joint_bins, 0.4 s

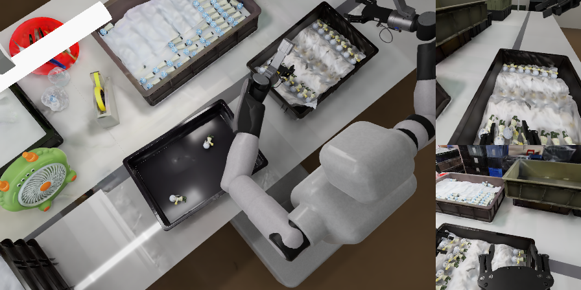R joints -13 44 49 -97 20 41 57, 439 -520 267, 88 22 -42, 24 -97 1, 70. L joints -48 -3 62 -64 -27 36 -26, 471 -259 113, 21 -79 -58, -96 -27 1, 52. Camera 105 368 1387, 21 -16 -96, -62 -78 0

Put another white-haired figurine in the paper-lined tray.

128 128 128 128 128 128 128 255 123 131 130 121 121 134 131 194
